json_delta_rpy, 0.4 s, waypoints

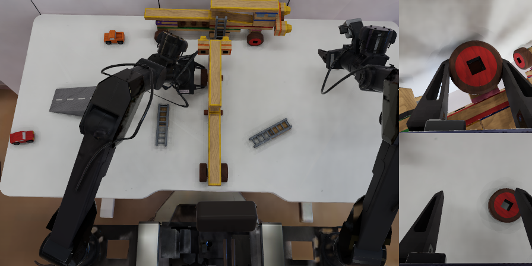R 546 -354 89, 73 16 -66, 20 -98 -1, 75. L 485 24 32, 29 -63 -72, 92 -1 38, 51. Camera -1 33 954, 32 0 -95, 0 -100 0

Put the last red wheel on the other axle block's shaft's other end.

{"right": {"position": {"x": 4.7, "y": -26.8, "z": 2.5}, "rotation": {"roll": -0.3, "pitch": -1.0, "yaw": -7.4}}, "left": {"grip": 0.11}}
